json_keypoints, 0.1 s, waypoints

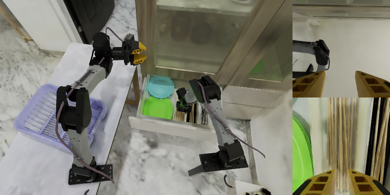R 404 -236 -284, 21 -6 -98, -25 -97 0, 15. L 441 20 290, -9 -100 0, 3 0 100, 42. Camera -87 43 860, 47 -2 -88, -9 -100 -2
{"right": {"points": [378.4, -229.0, -166.6, 408.2, -219.2, -283.7, 399.3, -253.3, -283.6]}, "left": {"points": [450.9, 139.2, 289.7, 441.6, 19.7, 321.3, 439.7, 19.6, 259.2]}}

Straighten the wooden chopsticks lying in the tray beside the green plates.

{"right": {"points": [377.0, -228.3, -169.2, 407.2, -219.0, -286.2, 398.4, -252.1, -286.1]}, "left": {"points": [450.2, 139.7, 289.7, 441.0, 20.2, 321.4, 439.0, 20.1, 259.0]}}
